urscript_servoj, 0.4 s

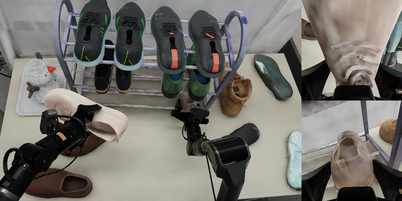R joints 10 115 -34 18 -58 10, 441 -262 86, 95 -7 -32, -16 -95 -26, 86. L joints -27 67 -54 -20 28 -67, 290 107 313, 65 -52 -55, 46 -31 83, 84. Camera -3 6 1046, 43 -10 -90, -5 -99 9
servoj([0.1732, 2.0150, -0.5967, 0.3187, -1.0175, 0.1722]) # right
rq_move(35) # right
servoj([-0.4786, 1.1648, -0.9406, -0.3544, 0.4970, -1.1753]) # left
rq_move(40) # left

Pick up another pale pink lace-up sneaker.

servoj([0.1735, 2.0322, -0.6002, 0.3294, -1.0354, 0.1668]) # right
rq_move(0) # right
rq_move(145) # left
